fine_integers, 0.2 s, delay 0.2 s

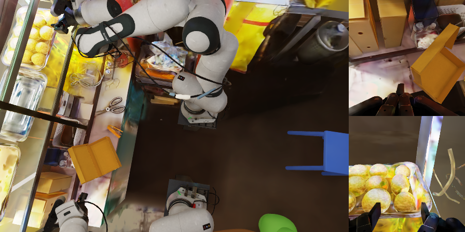R 662 -495 393, 89 -8 -44, -9 -100 0, 68. L 456 261 228, 38 -19 -91, -24 -96 10, 0. Camera 72 -14 1168, 3 -17 -99, -99 -15 0
66161,-49465,39308,26212,-1226,16344,6783,45605,26112,22831,29097,-3276,6050,0

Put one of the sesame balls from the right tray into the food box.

66955,-50355,39239,26334,-890,16408,5001,45583,26126,22839,29089,-3292,6045,18
